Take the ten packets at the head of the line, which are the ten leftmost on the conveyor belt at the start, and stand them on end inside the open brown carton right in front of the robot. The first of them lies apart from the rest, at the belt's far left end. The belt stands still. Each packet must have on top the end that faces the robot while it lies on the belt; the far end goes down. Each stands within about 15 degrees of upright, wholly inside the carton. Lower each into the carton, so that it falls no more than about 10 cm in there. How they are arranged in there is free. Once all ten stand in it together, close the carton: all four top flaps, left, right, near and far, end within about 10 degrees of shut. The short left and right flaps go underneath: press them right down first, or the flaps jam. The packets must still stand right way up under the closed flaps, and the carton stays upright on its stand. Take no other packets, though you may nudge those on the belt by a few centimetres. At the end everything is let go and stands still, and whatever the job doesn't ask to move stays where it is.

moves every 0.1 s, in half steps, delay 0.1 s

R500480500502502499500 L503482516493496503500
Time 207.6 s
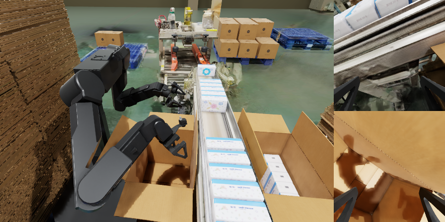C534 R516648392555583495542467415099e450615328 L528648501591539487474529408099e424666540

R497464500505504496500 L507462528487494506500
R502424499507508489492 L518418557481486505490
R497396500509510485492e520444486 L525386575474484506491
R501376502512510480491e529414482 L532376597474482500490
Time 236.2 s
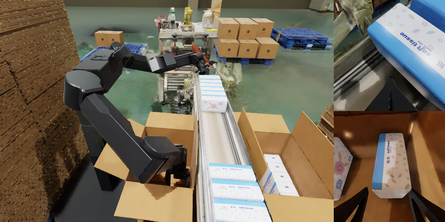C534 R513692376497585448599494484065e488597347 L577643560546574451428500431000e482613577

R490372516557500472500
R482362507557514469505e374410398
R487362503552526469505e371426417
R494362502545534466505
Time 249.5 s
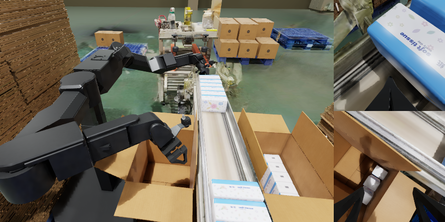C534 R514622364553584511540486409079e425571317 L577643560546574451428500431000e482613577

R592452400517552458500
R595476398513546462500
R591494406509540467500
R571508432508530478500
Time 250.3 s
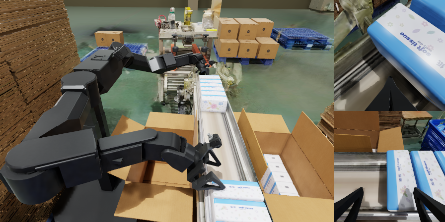C534 R542615337584553488489494401081e432572318 L577643560546574451428500431000e482613577

R495524522
R496522537502498506500
R495524545502494506500
R495520548502494506500
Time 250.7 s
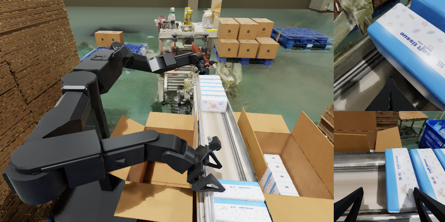C534 R543616337584552484485494401081e434573318 L577643560546574451428500431000e482613577

R495518551503494507500
R496500547503492507500
R499482540504490505500
R467478501503498500500
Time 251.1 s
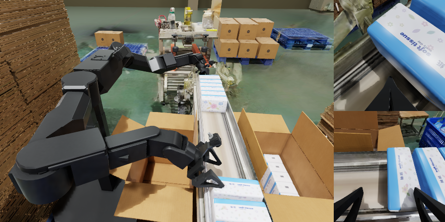C534 R543616340583554484485494401082e435573318 L577643560546574451428500431000e482613577

R439474459502508499500
R445478457502510499500
R474480474500506497500
R502484512
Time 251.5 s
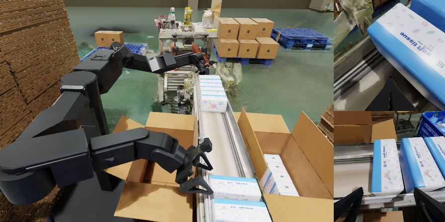C534 R534616334580557481481494402082e427572317 L577643560546574451428500431000e482613577

R504484515501496494500
R504482512
R502484512
R502488509
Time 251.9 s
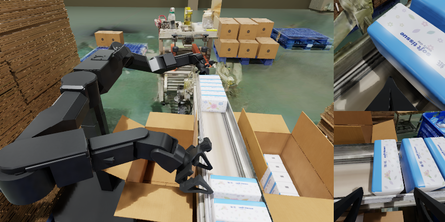C534 R534615335581556481481494402082e426572317 L577643560546574451428500431000e482613577

R502492506
R500494503
R501494502
hold
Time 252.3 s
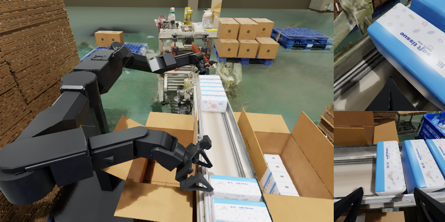C534 R534614336581556483483495402082e426572317 L577643560546574451428500431000e482613577

hold
hold
R502504496500494500500 L496498475500502500500
R502506493500486500500 L495498453500504500500
R511520478 L490498424502512499500
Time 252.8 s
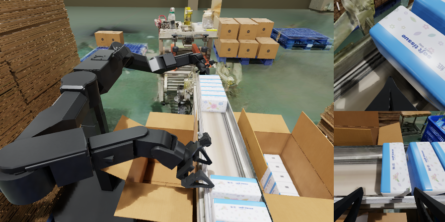C534 R535614340583555489490495401082e427572317 L577642559546574452428499430000e482614577

R519534459498508501500 L486504416502512499500
R528544467498508504500 L486504400502514499500
R531556485499502508500 L484504394500514500500
R528552487501502507490 L485502392500514500500
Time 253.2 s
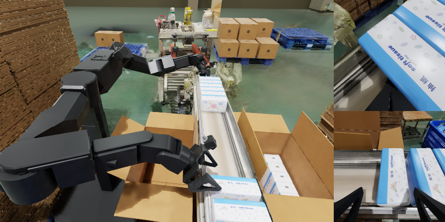C534 R539614336585552489490495401082e428572317 L576641549545575452426501432000e481617577

R522544477501504507490 L483502390499516498500
R511538478499504506495 L482504386499518498500e512516483
R505530483499504506500 L482504389498516501500e515510483
R497528490501504507492 L479504394501516502500
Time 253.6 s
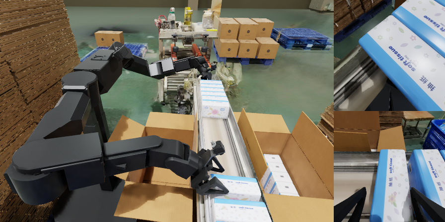C534 R545618336585552489490495401072e434573318 L574640530542575450423500436000e483621573

R498526488499504506492 L483500390500516500500
R495524491499502506460 L482500386499518498500
R495524491499502506460 L482498386499516498500e529508472
R495500491499502506460 L485494392502514499500e530500473
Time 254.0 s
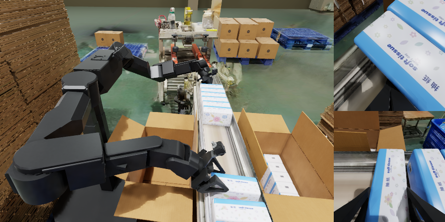C534 R545619335584552489490496401056e434573318 L572640514538576447419499441000e486624569

R497478490499502506460 L483492396503516497500
R502432490500502503460 L483490390499516498500
R505392491 L482490389499516498500
R500360500498494494490 L485488392499516496500e537496463
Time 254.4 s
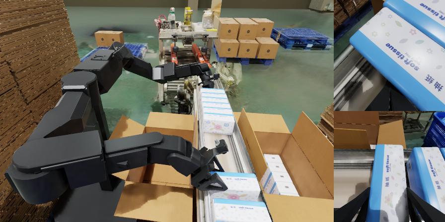C534 R544615336580559490490496401056e434572318 L570640497534577446416499446000e491624563

R490358510495486494490 L484488394497514497500e538490464
R451410535494470502490 L482490399502514499500
R417454557493454511490 L481490394500514500500
R398484567493450516490 L480490390499516498500
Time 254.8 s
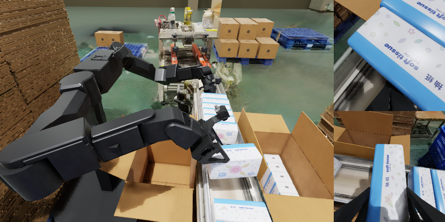C534 R542595341580560500505493400056e429569318 L569639483531578445414499449000e497624558

R401482578493448513490 L480488393499516496500e537492450
R404476585493444513490 L481488400500514497500e538484454
R403478581493446513490 L482488407502514499500
R409482581493448513490 L482488411499512498500
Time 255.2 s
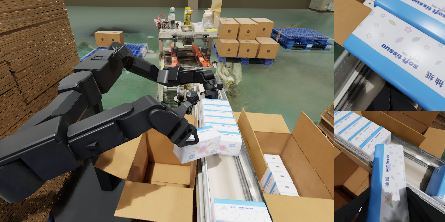C534 R519594360561574530550493414056e418570317 L567639464527578444410499456000e504623547

R410488586492448512490 L487492418499510498500
R424504597490452510490 L493494449499506498500
R436516606489456512490 L497496477e512480496
R453534620488460510490 L499498493e509476508
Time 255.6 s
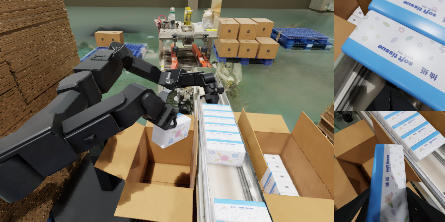C534 R502594377539581543576497435056e418570318 L565637452524577441408499461000e508623540

R470548625486466508490 L495498494
R483568619485476507490e616498510 L496500498
R495578615487482506490e634504520 L496500498
R495578612489484506490
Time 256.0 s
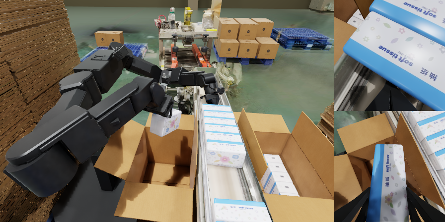C534 R500603400529586541586496449056e437567319 L565637451525577442408500461000e509620541

R502570604487486503490 Le505482509
R497560582491488505490 Le505480509
R491550562493490508490
R493526526497496503490 L500496497
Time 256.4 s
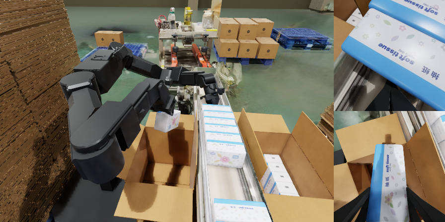C534 R502615418525589537589494455056e461568327 L565637451524578442408499461000e509618542

R493512508 L500496497
R494508499
R496506498
R496508498
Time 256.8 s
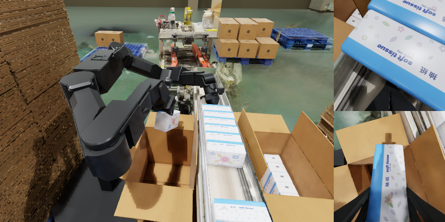C534 R502616421524590537590494456056e466568329 L565637451524577441408500462000e510618541

R496508498
R494506499
hold
hold
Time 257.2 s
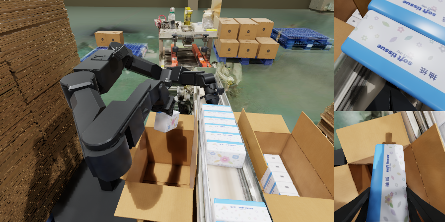C534 R501617421524590536590494456056e466569329 L565637451524578442408500462000e510618541

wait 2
R490524498493492503490 L497498484
R482546497486484508490 L495498465
R465584498475474517490 L492498439
R460606499467464519490 L487496413
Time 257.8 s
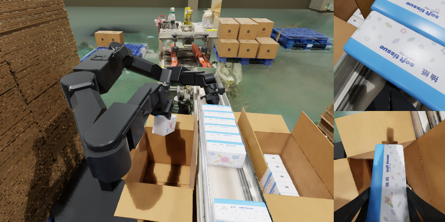C534 R499622420520592533592494461056e466570329 L565637450525578442408499460000e510618541

R455622498463464525490 L484496397498506501500
R466624489462470523490 L486498403
R474624477460480524490 L491500409
R481624469459490523490e573530565 L492500411
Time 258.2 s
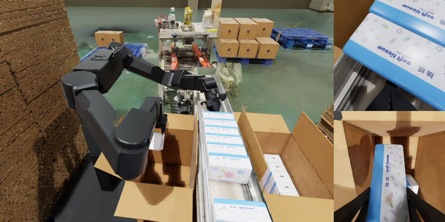C534 R489647417500600508599501489056e480578338 L563635432524577441408499461000e515618527

R489620460458498518490e568530568 L491500409
R494616454454498516490 L490502411
R497612461452502511490 L491502428
R494616467445502506490 L495504443
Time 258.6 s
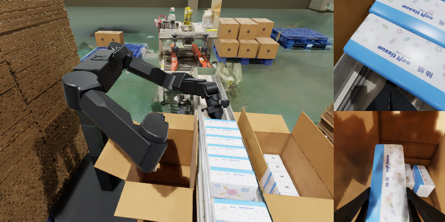C534 R485670409488597478599510491056e493586350 L561634416524577441408499462000e517617514

R491608479448498503490 L499506470
R495602484452498498490 L502506486
R500588487469500497490 L501508494e505490496
R502576490484502500490 L502508496e505488496
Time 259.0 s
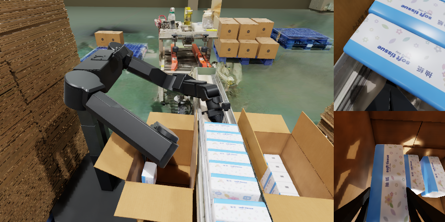C534 R482688405487585449599508488056e501601366 L560634411523577441407499462000e518616509

R511552491493502498490 L502508499
R512540493495502497490 L502508499
R510520500 L504508502
R508508501 L500508500
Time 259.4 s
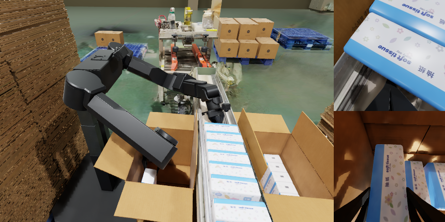C534 R481700403487582445599507487056e501609371 L560634410524577441408500462000e519614509

R508502501 L500504500
R508502501
R510502502
R508502501
R508502501
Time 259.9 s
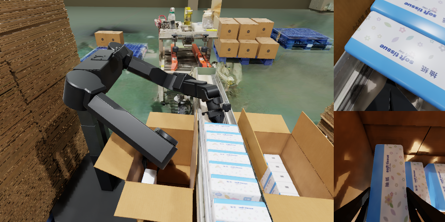C534 R482701403487582444599507487056e501610371 L561634410524577441408499461000e519614509

R506500501
hold
hold
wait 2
R500498500500500500514 L501482514
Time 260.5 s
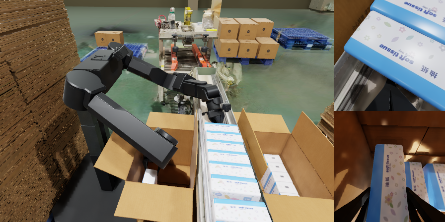C534 R482701403487582444599506487056e501610372 L561635410524577441408500462000e519614510

R500498500500500500512 L503466529
R500480500500500500510 L498434555497502497500
R500460500 L498404584493502495500
R510422502510500497500 L476410604486504489500
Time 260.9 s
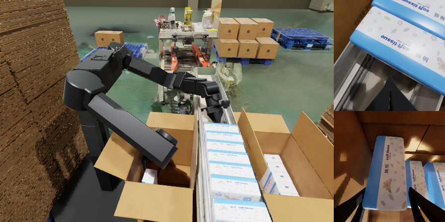C534 R482700403487581442599507487065e501608371 L559630417521579442407497463000e518614515

R518392503521498491500 L450432610482506487500
R535370505542502479500 L423458611480508491500e452518639
R543364515561504471500 L417474611479508494500e440520639
R547358514559520465505 L419472617483510488500
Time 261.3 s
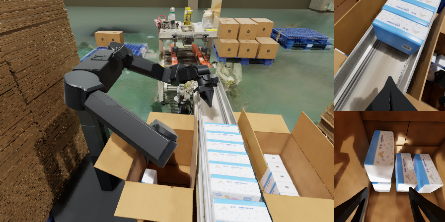C534 R487681404494591460599500487065e498594359 L551618438524569432406498465000e512615538

R549358517552536463505 L418470612481510489500
R547362526548544464506 L414486610480510491500
R546362525545550464500 L413498612478510492500
R550364527542552463506 L409528607478514495500
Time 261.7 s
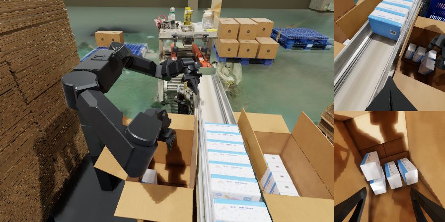C534 R499655408513599492589485457071e483579340 L537613460522557421404498472000e495617563

R549366525541552465500e466458476 L413544599478516492500
R556372524538550461500e482462491 L414570585479516496500
R563376518536550458500 L419584575480516498500
R580400520536550458507 L426594565481518502500
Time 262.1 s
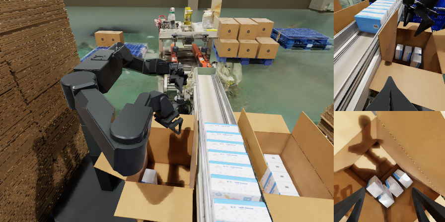C534 R509633411534594507562483424075e478572336 L522620476515541410401500483000e473618581

R596418520532548456507 L441596563481516502500e410528519
R615448512523546458500 L465578552487508503500e433534506
R631474500520546461500 L479558538491502505500
R635504489514544466500 L493524516
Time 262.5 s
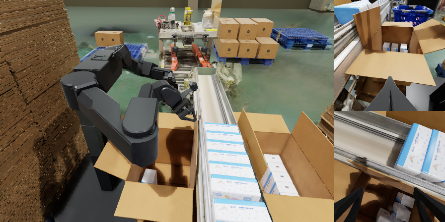C534 R532614413568573506521489403081e485573343 L506639487501527404400500498000e454622586

R631520484510542471500 L502506509
R604518483506534479500 L503500503
R578516486506526485500
R540526486502516490500e508558514
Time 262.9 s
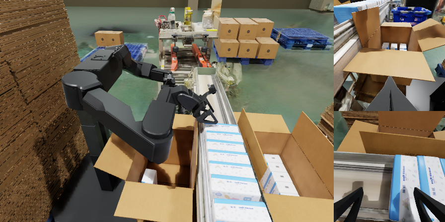C534 R553616412581559493497493400081e494582351 L506641488501526403400500499000e453624586

R511546491503510497500e499564506
R495552507504502505500
R498524522501496504500
R498514532501494504500
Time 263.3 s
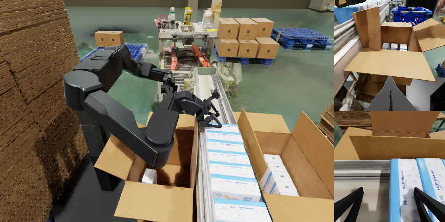C534 R559620411584553488489495401082e495591354 L506641489502526403400500498000e452624586

R496514537501492504500
R496512534500492503500e508522517
R497510528500494503500e506522513
R500496516
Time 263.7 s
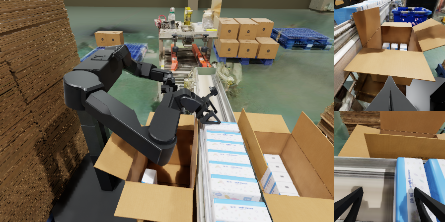C534 R559620418584553493495494400082e497592357 L506641489502526403400500498000e452624586

R502474506503496503500
R433472474501490502500
R364472440502488499500
R389478451499486496500
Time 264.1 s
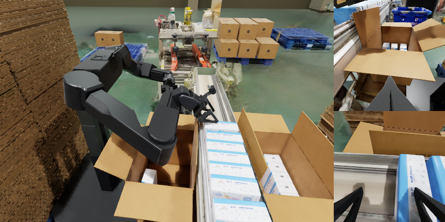C534 R552619416583556495498495400082e496591355 L506641489502526403400500498000e452624586

R450488489499490498500e472502469
R493492513e501512502
R498502507
R497504500
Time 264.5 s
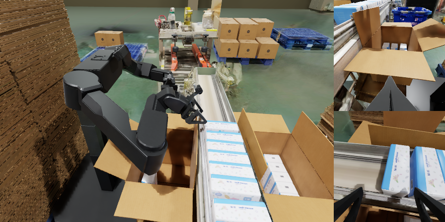C534 R542616412584555499503494400082e490589347 L506641489502526403400500498000e452624586

hold
hold
hold
hold
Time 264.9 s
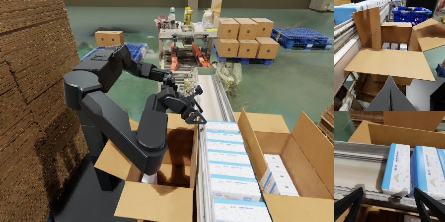C534 R542616412584555499503494400082e490589347 L506641489502526403400500498000e452624586

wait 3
R497502493499500506500
R493502488500502510500
R499504486501504507500
R507504487
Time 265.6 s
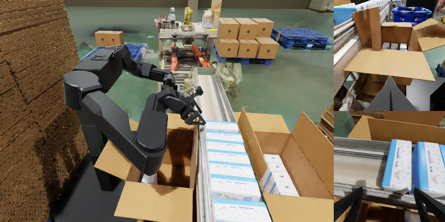C534 R541618412581559499503495400082e490590347 L506641489502526403400500498000e452624586

R526516487500508500500
R539532484500514500500
R549538484500516503500e507546515
R550530495500514503500e510544522
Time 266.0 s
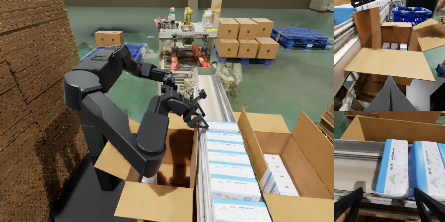C534 R545621410581558495498495400082e489593347 L506641489502526403400500498000e452624586

R550522488501514502490
R546516481499514498490
R527508483500510500495
R513510494
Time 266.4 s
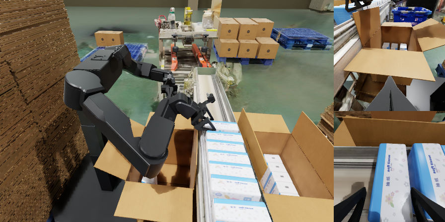C534 R552624408581558490491495401072e491599350 L506641489502526403400500498000e452624586

R507508497498502501492
R505508496500502500492
R503506497500502500460e497518503
R500504500500502503460e497516503
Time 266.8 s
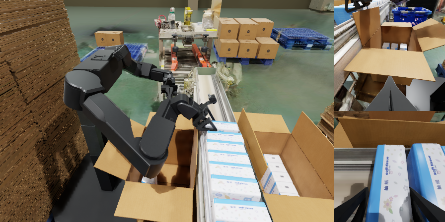C534 R554625408581558489489495401064e491599350 L506641489502526403400500498000e452624586

R504480499501500502460
R508456501500498500460
R509410498499494498460
R512368496499492496490
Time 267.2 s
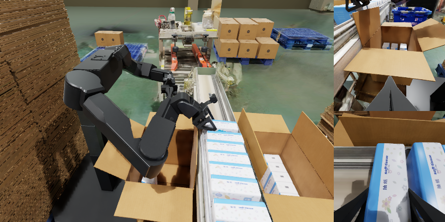C534 R554623408578562490491495401056e490598349 L506641489502526403400500498000e452624586

R497346497499484493490
R476354499499476496490
R424406515497458505490e448432445
R389442528495442509490e433452436
